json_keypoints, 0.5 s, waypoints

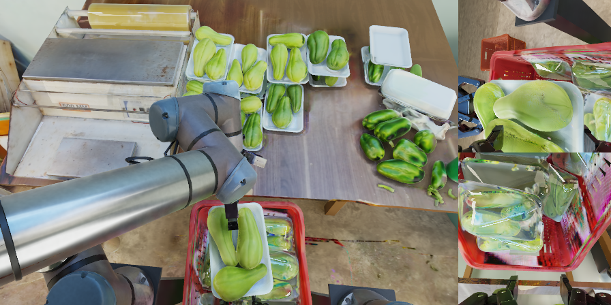R 40 5 99, 70 11 -70, -14 99 1, 53. L 201 32 131, -71 -12 -69, 68 11 -72, 88. Camera 74 2 752, 44 8 -89, 9 -100 -5
{"right": {"points": [-44.9, -9.0, 182.7, 44.8, -31.5, 98.0, 34.3, 40.7, 99.1]}, "left": {"points": [286.1, 46.5, 214.3, 237.2, 38.2, 92.6, 163.9, 26.2, 170.3]}}

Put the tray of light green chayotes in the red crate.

{"right": {"points": [-61.4, -13.8, 158.2, 25.8, -45.2, 74.0, 23.0, 26.3, 74.9]}, "left": {"points": [273.4, 7.2, 190.2, 224.3, 4.2, 68.3, 149.9, -0.1, 145.7]}}
